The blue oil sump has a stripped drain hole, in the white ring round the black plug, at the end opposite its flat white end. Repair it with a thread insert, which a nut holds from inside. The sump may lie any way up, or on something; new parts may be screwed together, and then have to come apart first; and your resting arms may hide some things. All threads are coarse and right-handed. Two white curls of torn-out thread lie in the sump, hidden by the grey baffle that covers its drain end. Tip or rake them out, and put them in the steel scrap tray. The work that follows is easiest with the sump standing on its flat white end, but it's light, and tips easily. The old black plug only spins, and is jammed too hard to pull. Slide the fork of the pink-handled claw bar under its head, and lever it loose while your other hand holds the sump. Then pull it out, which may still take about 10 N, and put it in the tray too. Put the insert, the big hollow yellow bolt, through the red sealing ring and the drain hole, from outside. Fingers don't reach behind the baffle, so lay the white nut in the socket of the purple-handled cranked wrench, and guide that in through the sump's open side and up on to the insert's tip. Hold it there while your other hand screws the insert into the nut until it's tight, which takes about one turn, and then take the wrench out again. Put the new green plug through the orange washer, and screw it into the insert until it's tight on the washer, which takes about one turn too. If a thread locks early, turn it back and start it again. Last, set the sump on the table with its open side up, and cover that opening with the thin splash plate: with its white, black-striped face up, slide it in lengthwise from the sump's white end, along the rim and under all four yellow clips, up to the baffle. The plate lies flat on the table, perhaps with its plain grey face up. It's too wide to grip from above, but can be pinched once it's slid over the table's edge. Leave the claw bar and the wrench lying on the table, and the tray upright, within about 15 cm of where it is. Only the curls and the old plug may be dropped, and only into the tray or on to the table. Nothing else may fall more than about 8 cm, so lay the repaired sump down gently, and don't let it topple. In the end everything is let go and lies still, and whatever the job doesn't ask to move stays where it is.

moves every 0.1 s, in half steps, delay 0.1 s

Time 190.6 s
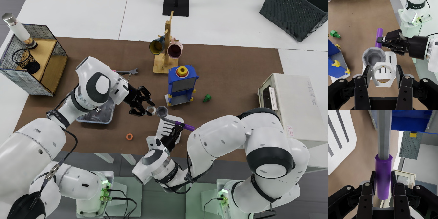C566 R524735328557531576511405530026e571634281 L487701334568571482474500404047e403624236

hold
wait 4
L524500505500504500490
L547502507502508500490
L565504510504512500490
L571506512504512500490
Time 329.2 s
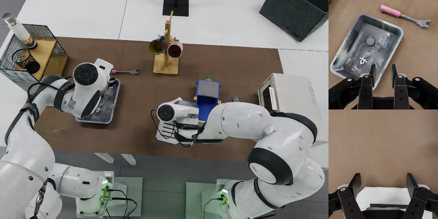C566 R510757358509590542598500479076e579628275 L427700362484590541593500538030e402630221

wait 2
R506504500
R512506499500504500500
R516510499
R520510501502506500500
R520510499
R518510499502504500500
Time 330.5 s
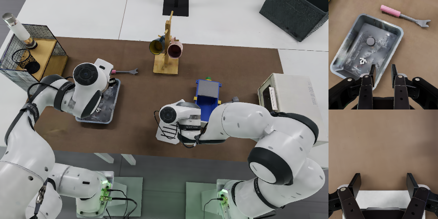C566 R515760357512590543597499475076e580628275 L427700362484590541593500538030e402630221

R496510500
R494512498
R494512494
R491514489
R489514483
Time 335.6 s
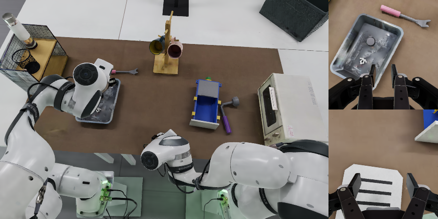C566 R508743314526580553596476489076e585622251 L427700362484590541593500538030e402630221

R468418468521468455500
R462426470521470453500
R456434473519470453500
R452446471517472451500
R448456471515474449500
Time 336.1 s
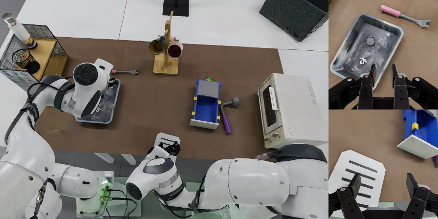C566 R507731303538564567586449500076e580624249 L427700362484590541593500538030e402630221

R446466471513476449500
R442474469511480447500
R442482469511482447500
R440486468511484447500
R438496466509484447500
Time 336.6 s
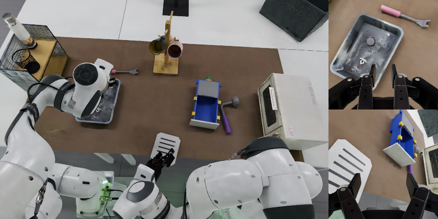C566 R504726292547543577563423505076e566629255 L427700362484590541593500538030e402630221

R438502464509486445500
R438510464509490445500
R438518464509492445500
R438538464507496445500
R438552464507498445500
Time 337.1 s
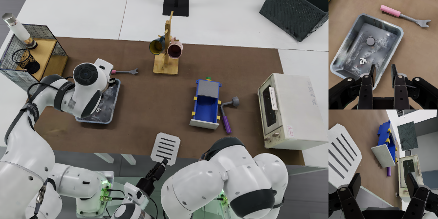C566 R499727280553522582532405504076e547642258 L427700362484590541593500538030e402630221

R442574473507500455500
R447588483506502466500
R451596491506502474500
R458572503505502484500
R460570508505502486500
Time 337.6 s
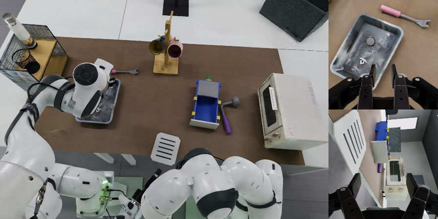C566 R496742273556506583508400502076e531660255 L427700362484590541593500538030e402630221

R461570512505502490500
R461570512505502490500
R463568512506502492500
R470552526506500494500
R474536540
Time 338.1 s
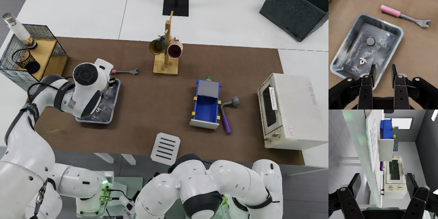C566 R495754271557501582500400502076e525672253 L427700362484590541593500538030e402630221

R477522547
R477512549
R477508547
R477510547
R479512547
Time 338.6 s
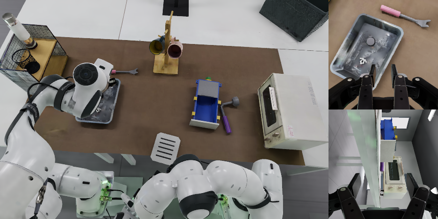C566 R496757275558499582498400500076e523675254 L427700362484590541593500538030e402630221

R481516547
R481518547
R480516541498496504500
R480516537498496504500
R478514533498494506500
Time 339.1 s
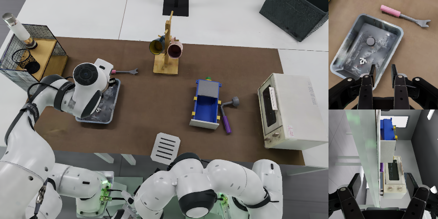C566 R496757277559498581497400499076e523676255 L427700362484590541593500538030e402630221

R478514531498494506500
R476514532498494506500
R476512532498494506500
R482510529498496504500
R489506521
R493502510
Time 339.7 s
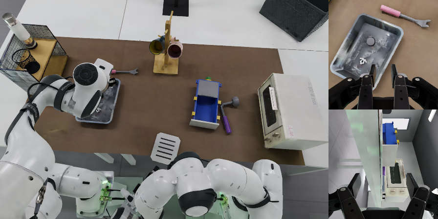C566 R494759281557499582499400500076e523676256 L427700362484590541593500538030e402630221

hold
R498498496
R498498494
R500498494
R506496508500500500460
R513496517500500500460
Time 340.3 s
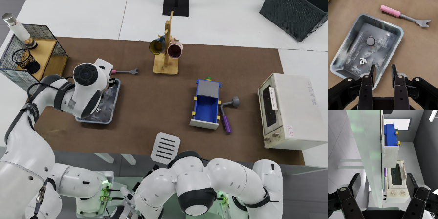C566 R494759282557500582500400500073e524676257 L427700362484590541593500538030e402630221

R518496525500502500460
R518496525500502502461
R518496527500500502472
R518494525500500502482
R519494523500500502493
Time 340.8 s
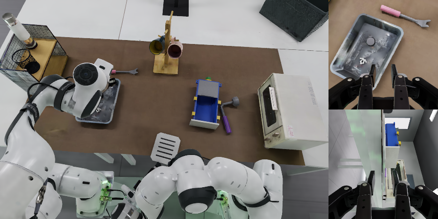C566 R495760285558500582499400500023e524675259 L427700362484590541593500538030e402630221

R519492523
R520494525
R517494523
R515494519
R513494513
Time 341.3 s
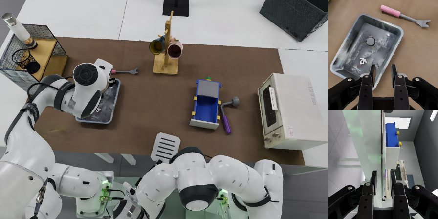C566 R497760287558500581499400501024e525674260 L427700362484590541593500538030e402630221

R509494509
R508494508
R506494508
R506496506
R506498506
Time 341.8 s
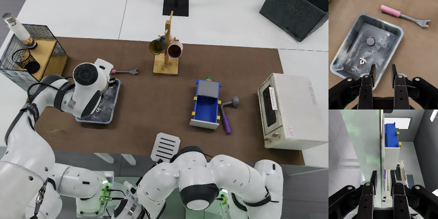C566 R498759288558500582499400501024e525672261 L427700362484590541593500538030e402630221

R504498504
hold
hold
hold
hold
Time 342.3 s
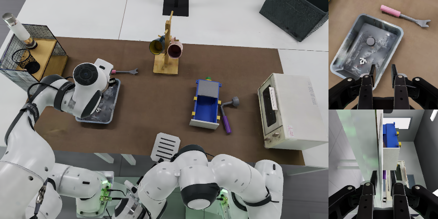C566 R498759289557500582500400500024e526671261 L427700362484590541593500538030e402630221

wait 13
R500502498500500500476
R500502498500500500476
R500502498500500500479
R500502498500500500490
R500502498500500500495
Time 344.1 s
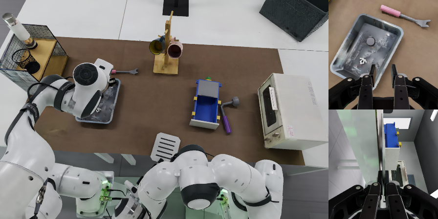C566 R498759289557500582500400500005e526671261 L427700362484590541593500538030e402630221

R500502498500500500495
R500502498500500500495
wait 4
R502472500
R502442500
R534420506
R569402516498498500495
R600406524
R616416529498496498495
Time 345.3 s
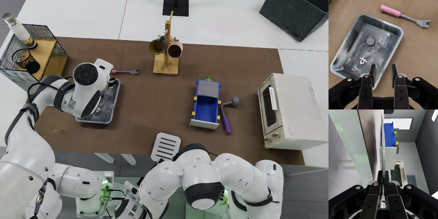C566 R502751288557501582501400501005e530664262 L427700362484590541593500538030e402630221

R616434529498494500495
R618444529496492500495
R618446527496492500495
R616448527496494502495
R616446527498494502495
